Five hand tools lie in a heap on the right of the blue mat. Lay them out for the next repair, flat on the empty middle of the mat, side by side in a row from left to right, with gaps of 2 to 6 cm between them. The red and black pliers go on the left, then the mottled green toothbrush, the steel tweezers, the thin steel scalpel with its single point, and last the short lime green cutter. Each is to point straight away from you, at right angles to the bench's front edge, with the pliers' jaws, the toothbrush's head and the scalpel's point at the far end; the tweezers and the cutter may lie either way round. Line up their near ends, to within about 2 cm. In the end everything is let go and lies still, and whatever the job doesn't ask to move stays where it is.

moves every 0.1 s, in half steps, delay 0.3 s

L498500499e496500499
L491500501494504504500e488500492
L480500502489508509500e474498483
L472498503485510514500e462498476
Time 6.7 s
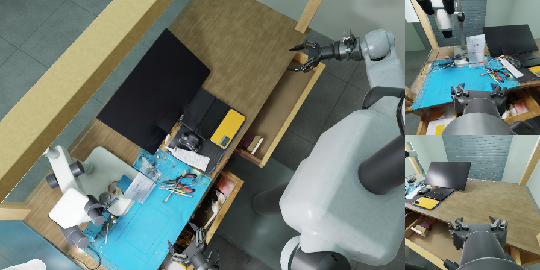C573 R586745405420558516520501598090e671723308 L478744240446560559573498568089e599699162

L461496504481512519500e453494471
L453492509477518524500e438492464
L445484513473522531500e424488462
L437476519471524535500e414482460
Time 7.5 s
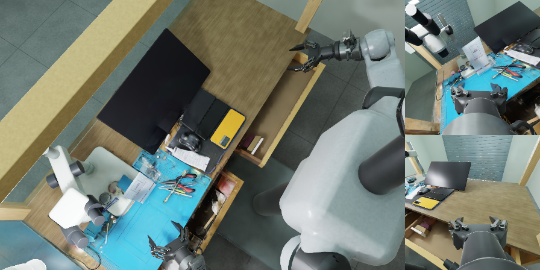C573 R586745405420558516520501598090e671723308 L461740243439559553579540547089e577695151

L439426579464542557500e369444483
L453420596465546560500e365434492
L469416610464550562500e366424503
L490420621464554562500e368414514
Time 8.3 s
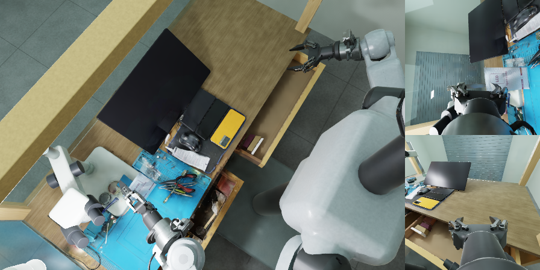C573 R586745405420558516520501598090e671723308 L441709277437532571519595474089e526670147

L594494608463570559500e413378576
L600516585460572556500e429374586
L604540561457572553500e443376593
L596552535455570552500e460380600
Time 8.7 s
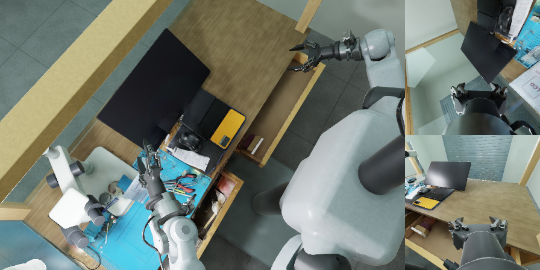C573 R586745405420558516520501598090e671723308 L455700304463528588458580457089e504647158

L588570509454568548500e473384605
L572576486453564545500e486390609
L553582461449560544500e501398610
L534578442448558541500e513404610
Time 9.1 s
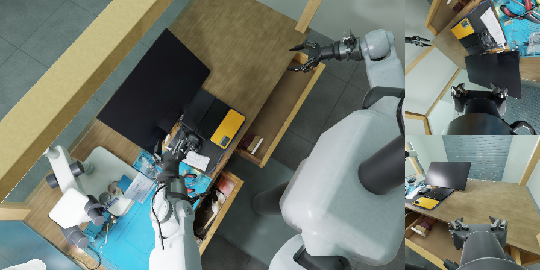C573 R586745405420558516520501598090e671723308 L477708315496548587413542473089e493622177

L514572427447554537500e522414609
L494560418450548536500e530424603
L476546414452542535500e537434597
L464534412453538533500e541444592
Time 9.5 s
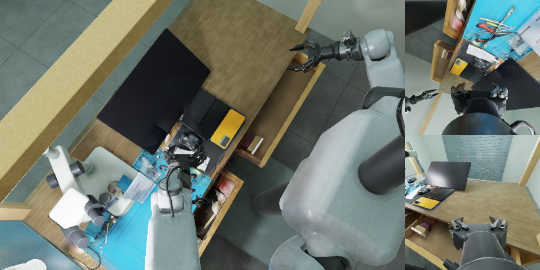C573 R586745405420558516520501598090e671723308 L489724307512578562401509508089e493602200

L456522418456532529500e541454584
L451510426461528527500e539462572
L453500433467524523500e538470562
L455492445472518520500e535476552
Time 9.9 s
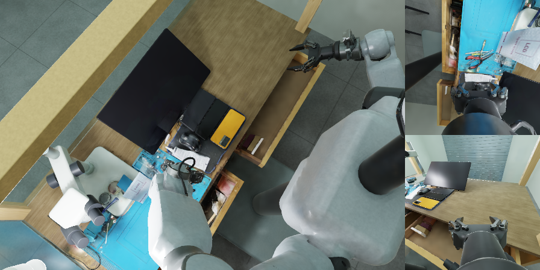C573 R586745405420558516520501598090e671723308 L485733289505596529408494538089e500589219

L460490455475514517500e528482541
L470492469483510511500e519488530
L480494483491504508500e511494517
L492496493e506498506
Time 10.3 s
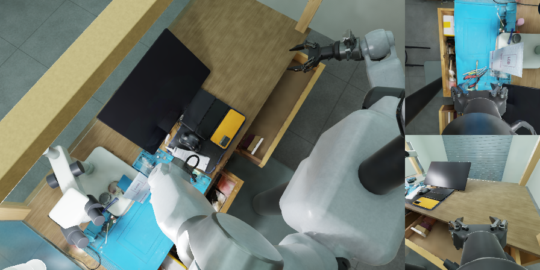C573 R586745405420558516520501598090e671723308 L476734277493600506417491554089e507583231

L497498497
hold
hold
hold
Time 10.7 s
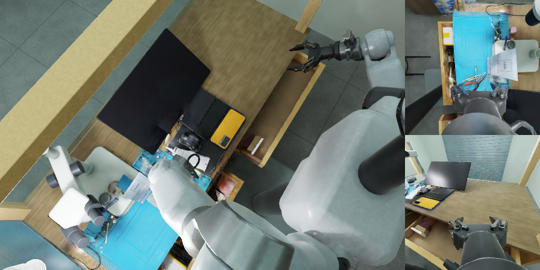C573 R586745405420558516520501598090e671723308 L473733273488599500419490557089e509582235

L498524499505500491460
L496550499512500483460
L491564495516498478460e420562450
L491562495516498478462e424566451
L492562499515496480473
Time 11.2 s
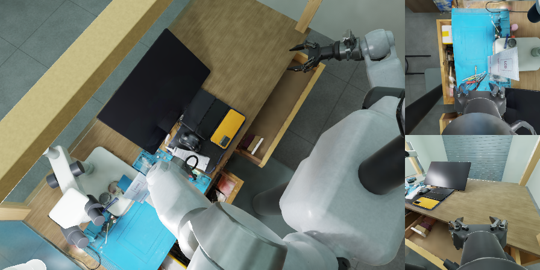C573 R586745405420558516520501598090e671723308 L473736274492600503419492558069e506584233

L494562500513496479486
L496564501509498486500
L495564503
L502552507
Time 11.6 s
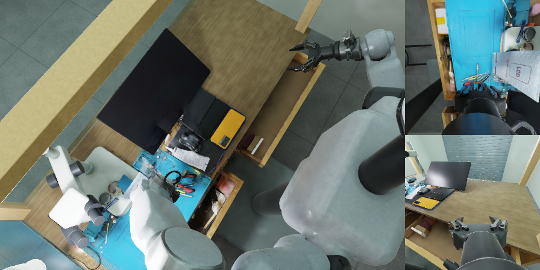C573 R586745405420558516520501598090e671723308 L473748274508599515418498557024e493596226

L506540508
L502522507
L501510504
L497504503500500500478
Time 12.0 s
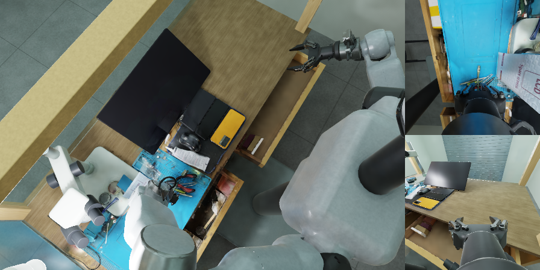C573 R586745405420558516520501598090e671723308 L473759274512598517417500556022e486606227

L497504501500500500478
L499504502500500500487
L499504502500500500492
L499494502500500500492
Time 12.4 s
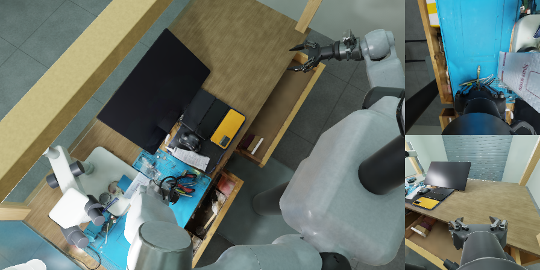C573 R586745405420558516520501598090e671723308 L473761275512598517417500556011e484608228

L499484502500500500492
L499460502
L502444501
L500462500
L501488498
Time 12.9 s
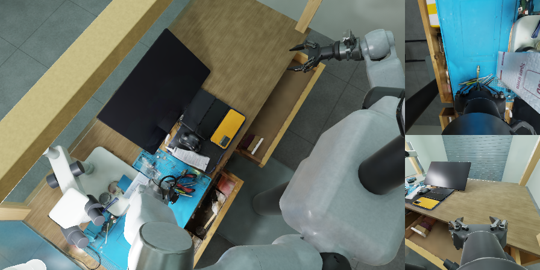C573 R586745405420558516520501598090e671723308 L473759275512598517417500556009e485606228

L504502495
hold
hold
hold
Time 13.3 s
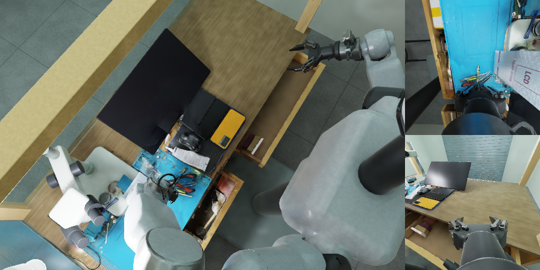C573 R586745405420558516520501598090e671723308 L473753275512598517417500556009e488602226

hold
L500500500494454492492
L500500500489408483492
L503498503489396482492
L501498504489396482492
L503498505489396482492
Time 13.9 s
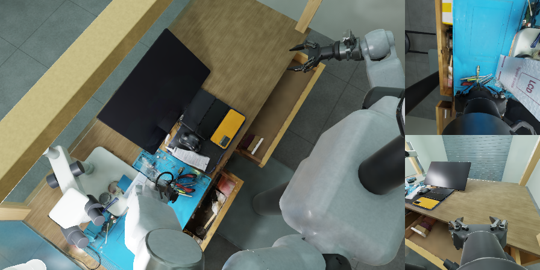C573 R586745405420558516520501598090e671723308 L473753274512598516406506534009e488602225

L501498504489396482492
L505500472491436490492
L505502442493476502492
L506504426492484504492
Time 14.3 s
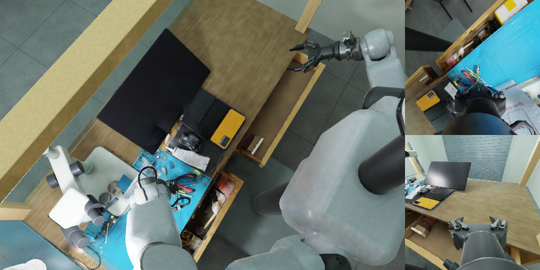C573 R586745405420558516520501598090e671723308 L472753274512598517412518456009e487604219

L507502449496490501492
L493502453497490503492
L479502442496486505492
L478504429492484504492
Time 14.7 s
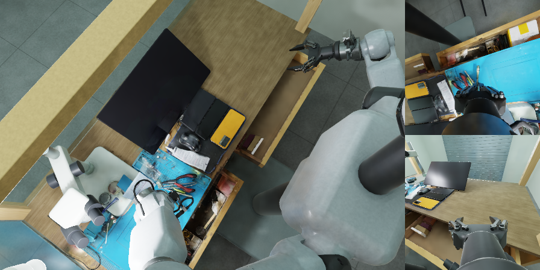C573 R586745405420558516520501598090e671723308 L474754264509599514425516436009e489602213

L484502454495490503492
L473502461497490503492
L457504454496488505492
L445504443494484506492
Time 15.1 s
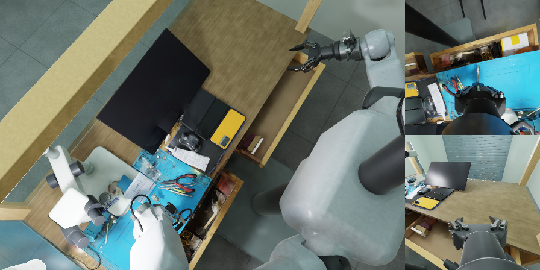C573 R586745405420558516520501598090e671723308 L470754253505599511431512429009e491601208

L460502461496490505492
L460502463496490505492
L450502454496486505492
L445504450496486507492
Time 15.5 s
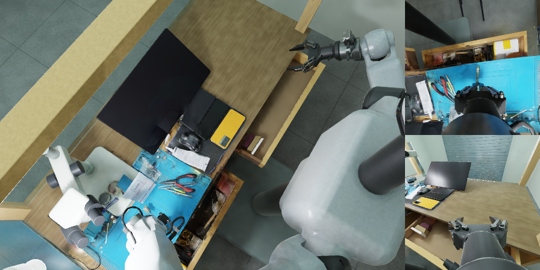C573 R586745405420558516520501598090e671723308 L464755244502600508436508423009e491602206

L458502462496490505492
L469514479497492503492
L473524487497494501492
L477526492499496502492
